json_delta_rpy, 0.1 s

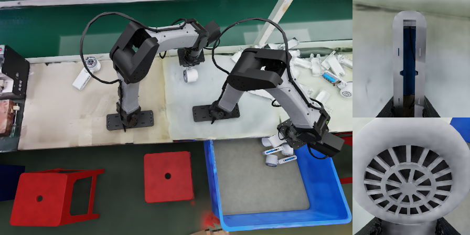R -131 -439 74, 16 -29 -94, -91 -42 -2, 41. L 221 -88 63, 19 5 -98, 9 -100 -4, 20. Camera -247 12 859, 27 -3 -96, -10 -100 0

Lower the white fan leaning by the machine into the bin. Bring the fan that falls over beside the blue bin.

{"right": {"position": {"x": -14.0, "y": -2.4, "z": -3.2}, "rotation": {"roll": -0.1, "pitch": -0.1, "yaw": -1.6}, "grip": 0.00}, "left": {"position": {"x": 0.0, "y": -0.6, "z": -4.5}, "rotation": {"roll": 0.1, "pitch": 0.0, "yaw": -0.1}, "grip": 0.00}}
